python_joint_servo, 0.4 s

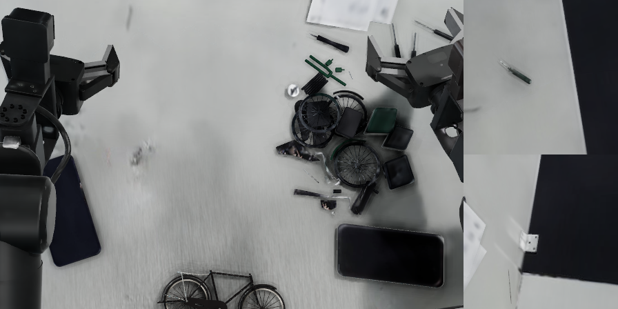R joints 22 -15 1 -113 -10 14 5, 436 -229 130, 93 20 -32, 22 -98 3, 107. L joints 10 15 -3 -123 4 53 -8, 459 223 129, 79 -16 -60, -26 -96 -8, 107. Camera 162 37 878, 15 -2 -99, -11 -99 0
right.servo_j([0.382, -0.264, 0.023, -1.968, -0.178, 0.239, 0.095])
right.gripper.move(0.107)
left.servo_j([0.172, 0.270, -0.047, -2.154, 0.074, 0.933, -0.147])
left.gripper.move(0.107)

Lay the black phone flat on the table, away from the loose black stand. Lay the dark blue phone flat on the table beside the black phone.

right.servo_j([0.515, -0.428, 0.013, -2.109, -0.200, 0.327, 0.148])
left.servo_j([0.174, 0.470, -0.135, -2.199, 0.086, 0.973, -0.179])
